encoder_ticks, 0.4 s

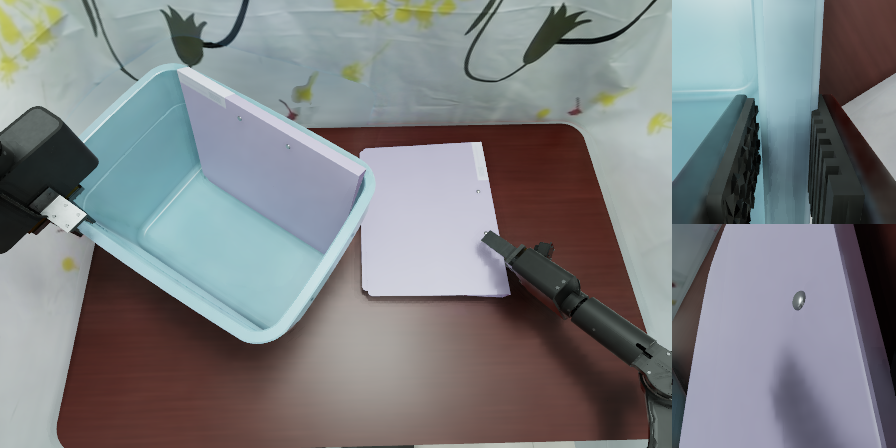R joints 91 -93 -69 -93 55 58 -5, 497 -286 53, 77 48 -43, -10 -57 -82, 70. L joints -57 106 -106 111 -8 33 108, 481 339 227, 0 0 -100, -82 57 0, 14. Camera 274 17 693, 39 -3 -92, -2 -100 2
3085,994,1258,991,2674,2713,1994,70,1401,3259,843,3307,1959,2427,3282,14

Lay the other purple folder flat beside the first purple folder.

3081,1016,1272,981,2695,2728,1996,70,1401,3259,843,3307,1959,2427,3282,0
